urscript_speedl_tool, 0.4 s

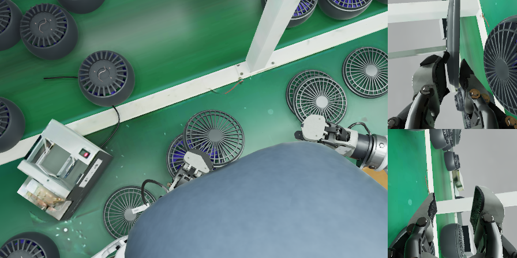R 237 913 149, -96 1 27, 5 -98 20, 45. L 15 878 86, 52 21 83, -10 98 -19, 12. Camera 1024, 0 99 17, 100 0 0

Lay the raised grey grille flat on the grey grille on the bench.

speedl(in_tool([-0.027, -0.014, -0.063, 0.22, -0.41, -0.03]), a=5) # right
rq_move(170) # right
speedl(in_tool([-0.063, 0.035, -0.132, -0.03, -0.01, 0.01]), a=5) # left
rq_move(255) # left
